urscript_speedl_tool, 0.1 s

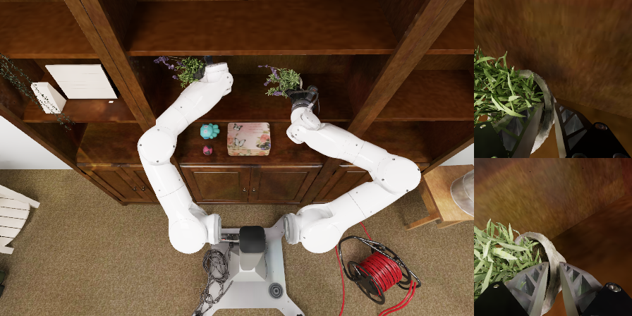R 258 796 776, 15 33 93, 85 44 -29, 14. L -142 770 876, -25 55 79, 95 0 30, 12. Camera 1264, -1 87 49, 100 1 0

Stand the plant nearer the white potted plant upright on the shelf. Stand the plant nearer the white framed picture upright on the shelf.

speedl(in_tool([0.048, 0.087, 0.004, -0.24, -0.25, 0.37]), a=5) # right
rq_move(255) # right
speedl(in_tool([-0.030, -0.052, -0.009, -0.22, -0.17, 0.72]), a=5) # left
rq_move(255) # left
